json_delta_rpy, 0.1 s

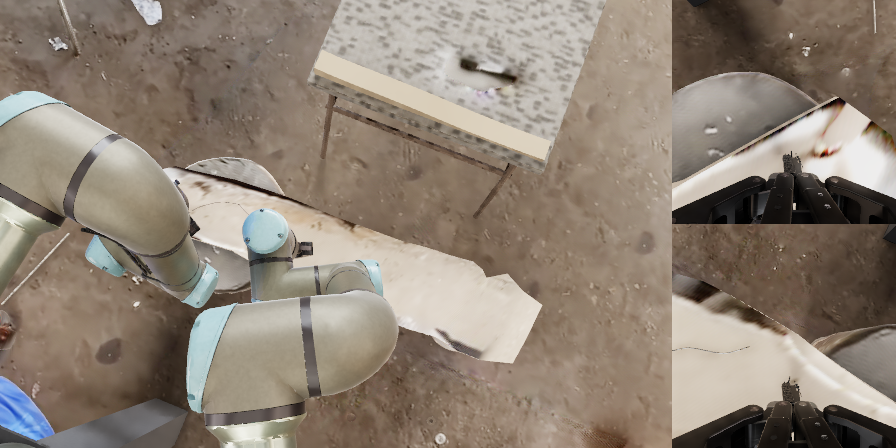R 478 119 413, -1 -4 -100, -42 91 -4, 0. L 473 349 411, 0 -1 -100, 43 90 -1, 1. Camera 362 -41 1922, 14 6 -99, 37 -93 0

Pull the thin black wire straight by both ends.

{"right": {"position": {"x": -0.3, "y": -1.0, "z": 0.9}, "rotation": {"roll": 0.1, "pitch": 0.4, "yaw": 3.9}}, "left": {"position": {"x": 0.2, "y": 1.1, "z": 1.5}, "rotation": {"roll": 0.0, "pitch": 0.0, "yaw": -3.4}, "grip": 0.00}}
